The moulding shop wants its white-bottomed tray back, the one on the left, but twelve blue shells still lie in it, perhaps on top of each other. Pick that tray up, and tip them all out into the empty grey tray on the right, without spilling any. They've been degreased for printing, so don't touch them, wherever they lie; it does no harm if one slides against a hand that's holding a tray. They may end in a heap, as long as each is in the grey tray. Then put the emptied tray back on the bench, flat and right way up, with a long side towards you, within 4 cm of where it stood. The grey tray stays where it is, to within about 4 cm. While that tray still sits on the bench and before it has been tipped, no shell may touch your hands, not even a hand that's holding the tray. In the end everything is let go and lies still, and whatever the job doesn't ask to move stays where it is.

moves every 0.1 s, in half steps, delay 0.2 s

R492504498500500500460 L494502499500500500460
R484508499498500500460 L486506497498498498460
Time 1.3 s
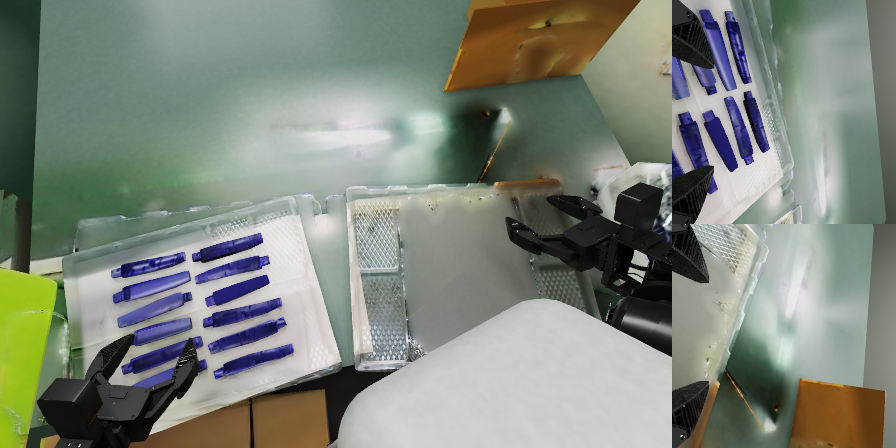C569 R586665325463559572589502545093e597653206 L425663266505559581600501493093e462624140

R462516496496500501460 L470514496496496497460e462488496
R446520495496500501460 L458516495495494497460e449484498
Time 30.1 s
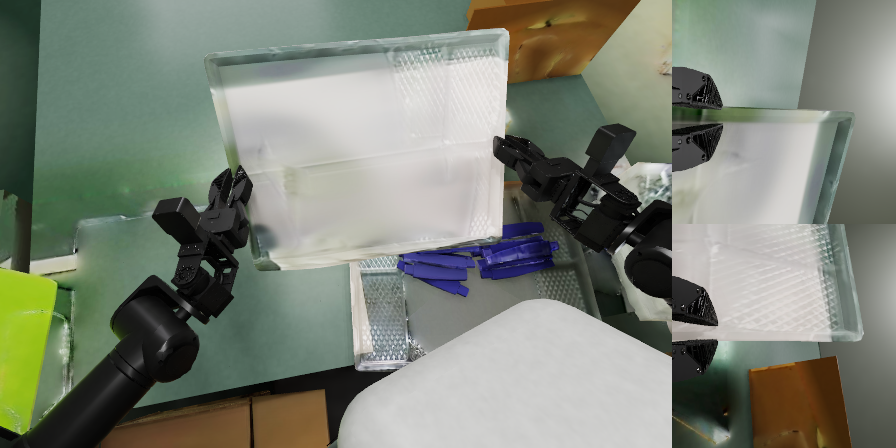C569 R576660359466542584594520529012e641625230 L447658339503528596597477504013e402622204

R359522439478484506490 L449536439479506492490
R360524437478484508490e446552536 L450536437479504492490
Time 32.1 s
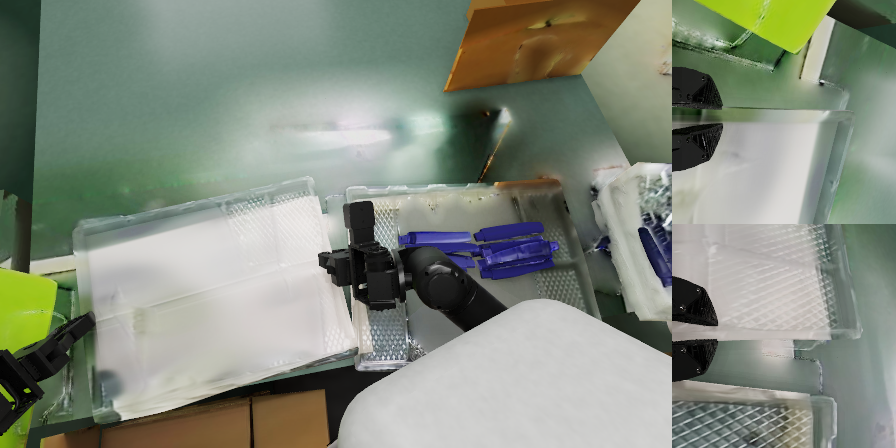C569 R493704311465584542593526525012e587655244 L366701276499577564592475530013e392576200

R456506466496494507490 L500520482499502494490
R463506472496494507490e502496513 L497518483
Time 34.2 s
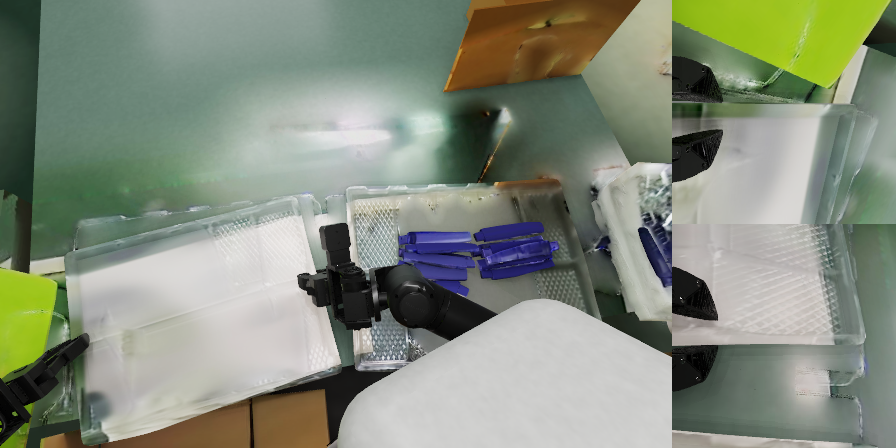C569 R482713301464585537592527528024e585654249 L358711265502579562592474530025e392586196

R508470510 L491474502
R509456516 L491462506
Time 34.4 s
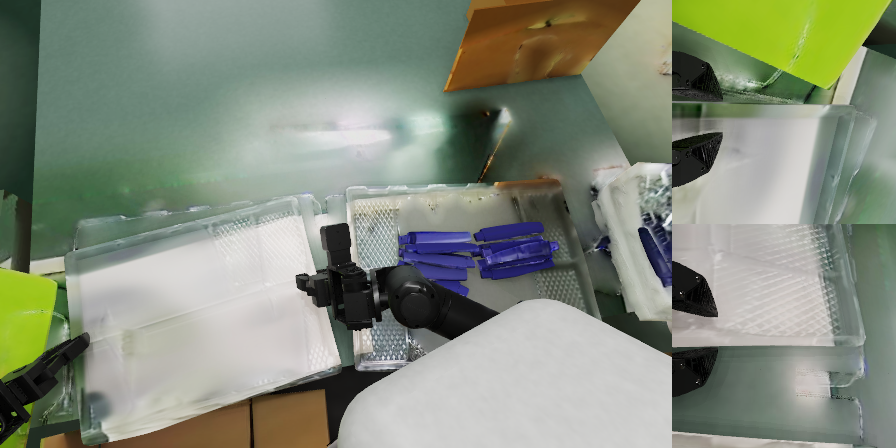C569 R482712301463585537592528528030e586653249 L358711265502579562591473530031e392586196

R512448519 L489456506
R514448523 L488456508
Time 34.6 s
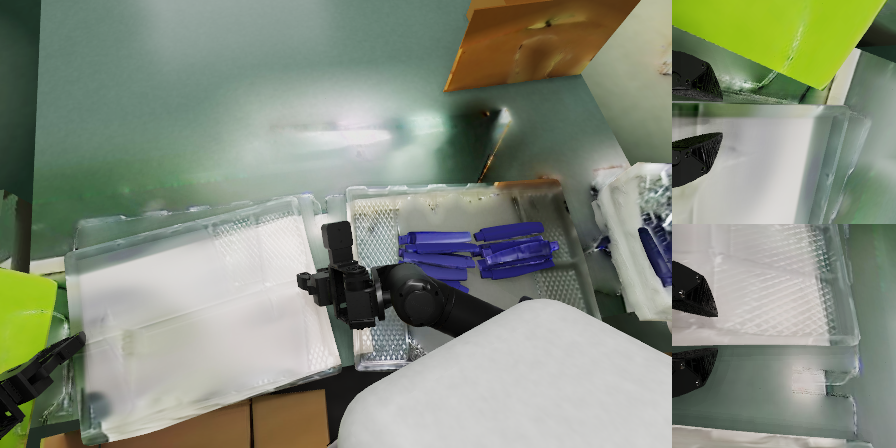C569 R483709301463585537592528528031e587652251 L357708266502579562591473531032e391582198

R512452519 L489460506
R509466514 L493472503
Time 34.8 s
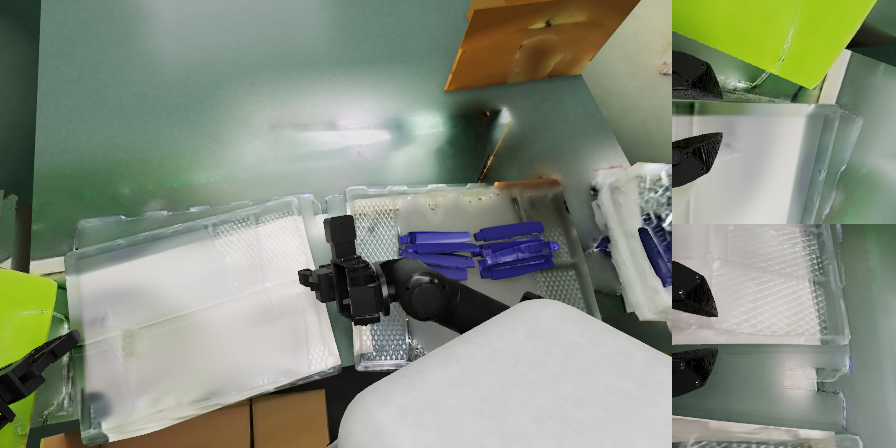C569 R484704302463585537592528528031e588652252 L356703267502579562591473531032e391578199

R505476513e508490520 L493482503
R504488509e507492518 L498492502
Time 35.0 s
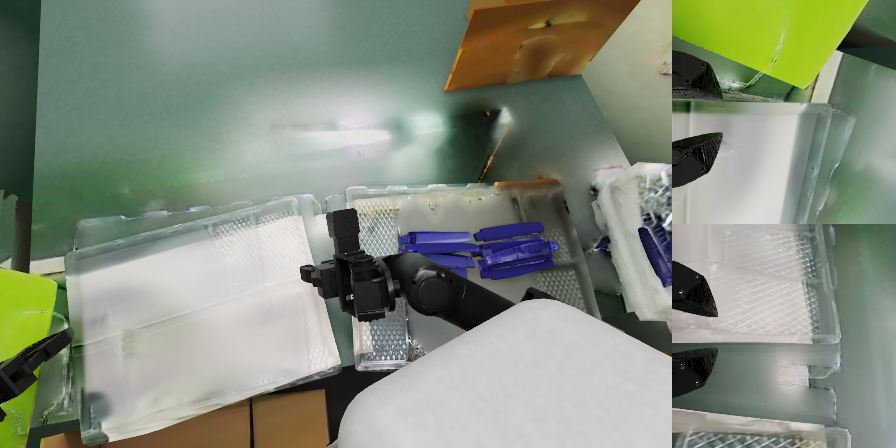C569 R485700303463585537592528528031e589651254 L355700267502579562591473531032e392575200

R503494507 L498496500
hold
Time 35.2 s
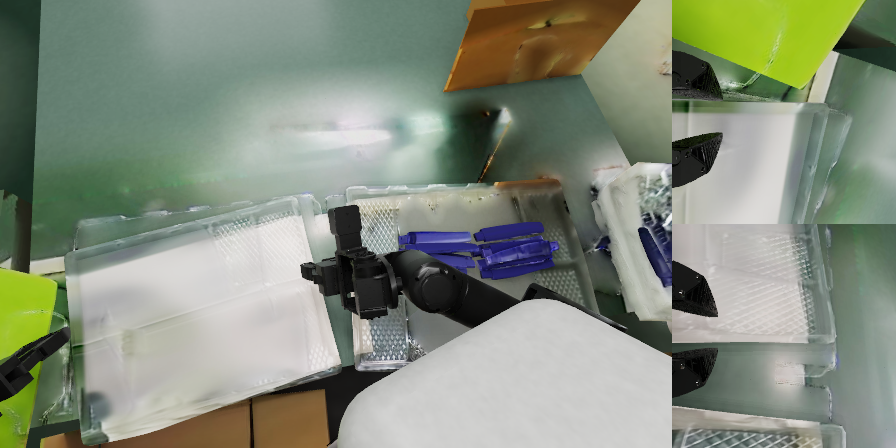C569 R486699304463585537592528528031e589651255 L355698267502579562591474531032e392574200

R499496504
R499498504 L496498501
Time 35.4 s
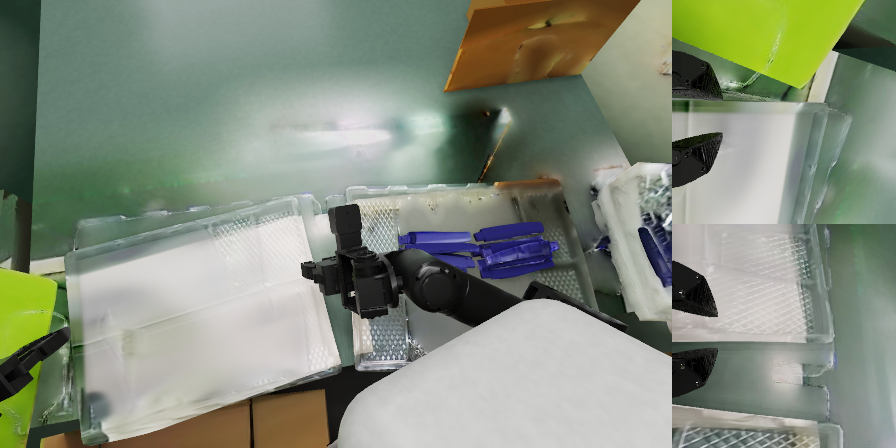C569 R486698304463585537592528528031e590650256 L355698267502579562591474531032e392573200

L496498501
hold
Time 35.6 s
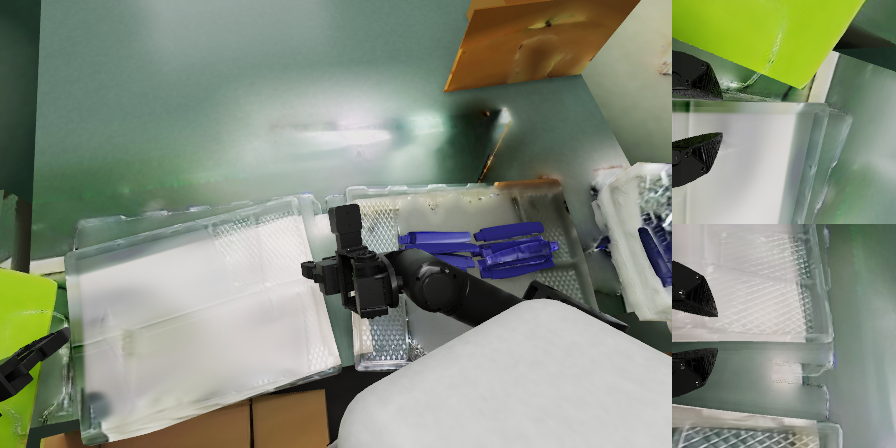C569 R486698304463585538592528528031e590650256 L355698267502579562591474531032e392573200

hold
hold
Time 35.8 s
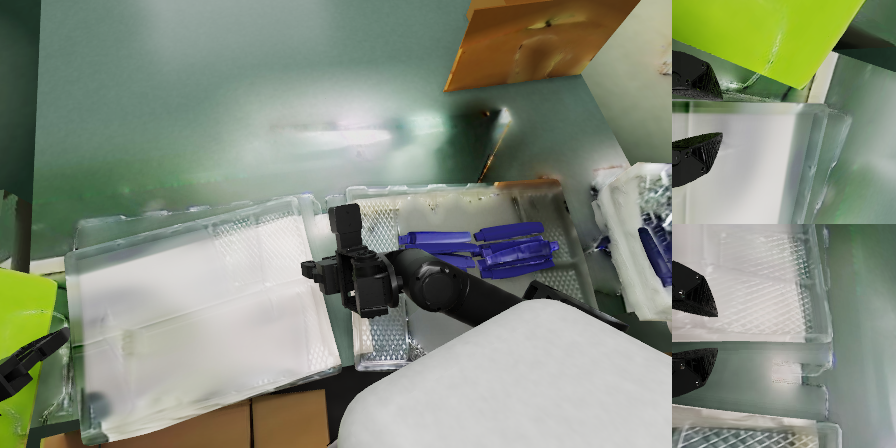C569 R486698304463585538592528528031e590650256 L355698267502579562591474531032e392573200

hold
hold
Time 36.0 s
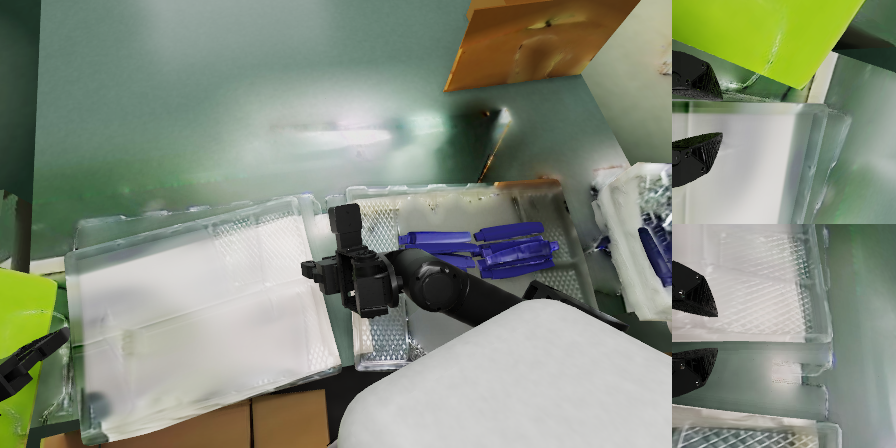C569 R486698304463585538592528528031e590650256 L355698267502579562591474531032e392573200

hold
hold
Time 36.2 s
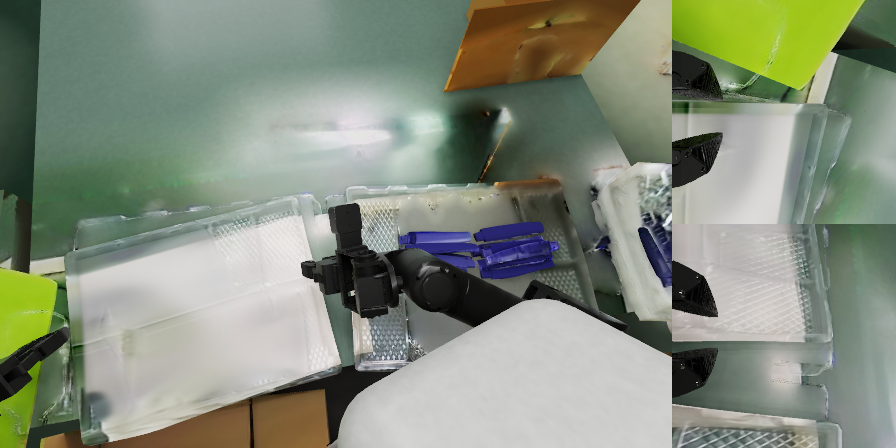C569 R486698304463585538592528528031e590650256 L355698267502579562591474531032e392573200

hold
hold
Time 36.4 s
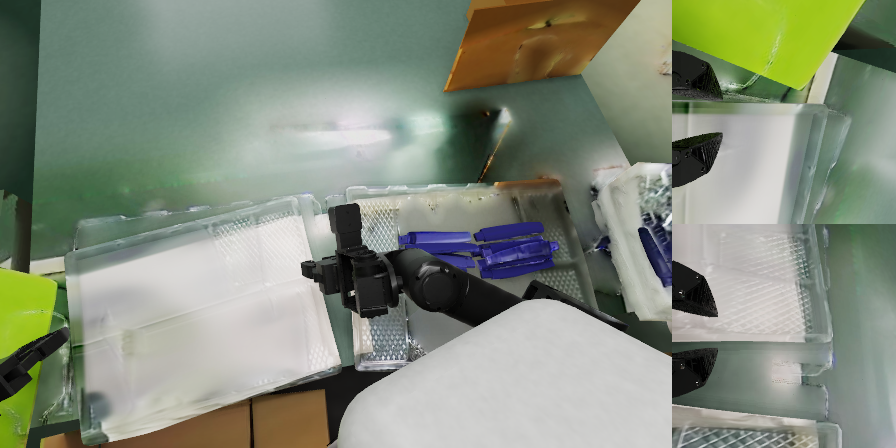C569 R486698304463585538592528528031e590650256 L355698267502579562591474531032e392573200

hold
hold
